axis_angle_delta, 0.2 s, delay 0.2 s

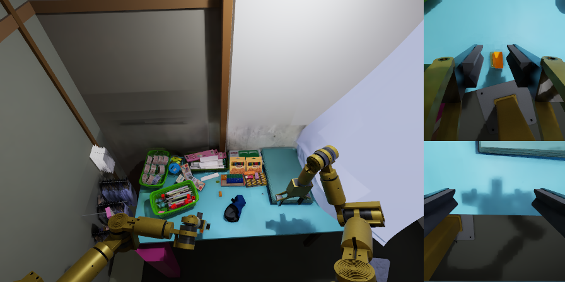R 436 -451 151, 3 1 -100, 2 -100 -1, 91. L 390 -6 52, 30 -7 -95, -26 -97 -1, 31. Camera -41 -56 1217, 65 -2 -76, -5 -100 -1

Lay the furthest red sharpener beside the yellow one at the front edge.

left position: -0.1 -0.3 2.3; rotation: -0.59 -0.33 -0.73 0.5; gripper: 3.1
